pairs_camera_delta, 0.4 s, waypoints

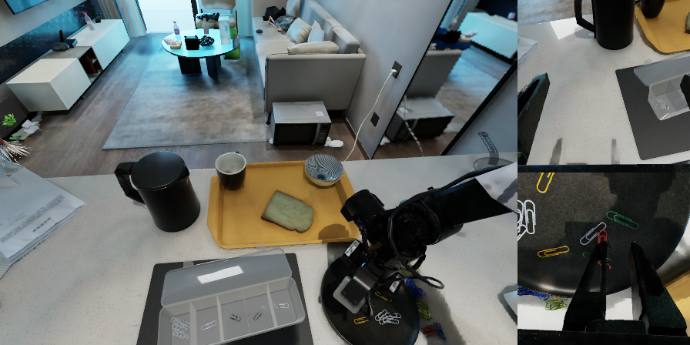R 215 227 495, -4 65 76, -68 -57 45, 16. L -286 212 196, 7 -53 85, 99 12 0, 101. Camera 573, 0 -68 -74

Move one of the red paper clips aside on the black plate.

R: position x=+18 y=+7 z=+12 rotation rx=+0.0 ry=+0.1 rz=-2.1 grip=-1 | L: position x=+0 y=+2 z=+2 rotation rx=+0.1 ry=+0.1 rz=+0.1
